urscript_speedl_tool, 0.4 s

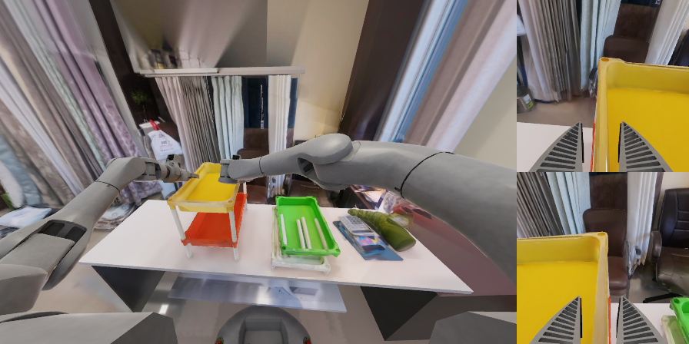R -111 423 743, -1 56 83, 100 6 -3, 50. L -392 425 757, 8 56 82, 99 -10 -3, 50. Base. Camera 822, 0 46 89, 100 0 0

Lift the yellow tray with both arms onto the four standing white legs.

speedl(in_tool([0.062, -0.011, -0.115, 0.00, -0.01, 0.00]), a=5) # right
rq_move(146) # right
speedl(in_tool([0.069, 0.010, -0.116, 0.00, 0.01, -0.01]), a=5) # left
rq_move(146) # left
set_base([0.000, 0.000, 0.000])
